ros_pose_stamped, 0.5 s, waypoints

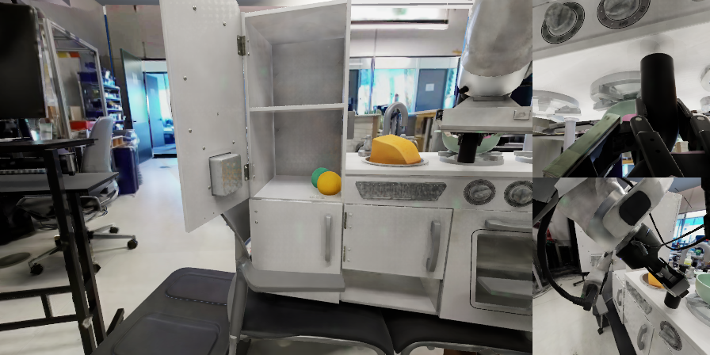R 646 -211 66, 48 -57 -67, 77 64 1, 30. Camera 230 390 130, 93 -29 -23, -30 -95 -4
pose: {position: {x: 0.6464, y: -0.2107, z: 0.0664}, orientation: {x: 0.390, y: 0.825, z: -0.167, w: 0.373}}
gripper: {position: 0.0301}

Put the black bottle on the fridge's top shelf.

pose: {position: {x: 0.6284, y: -0.1997, z: 0.1092}, orientation: {x: 0.383, y: 0.826, z: -0.175, w: 0.373}}
gripper: {position: 0.0000}
